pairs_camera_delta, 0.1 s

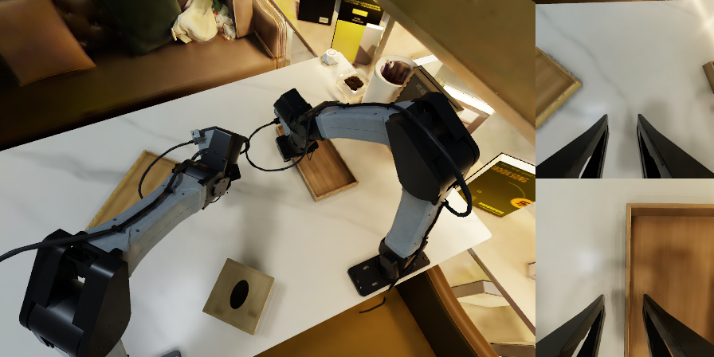R 65 -80 820, -16 16 97, 91 -36 21, 46. L -134 -34 727, -18 -20 96, 95 -28 12, 36. Camera 710, 0 -48 -88

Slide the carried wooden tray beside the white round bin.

R: position x=+5 y=+0 z=+6 rotation rx=+0.3 ry=+1.2 rz=+1.0 grip=+1 | L: position x=-78 y=-17 z=+18 rotation rx=-0.3 ry=-13.6 rz=-19.7 grip=+1
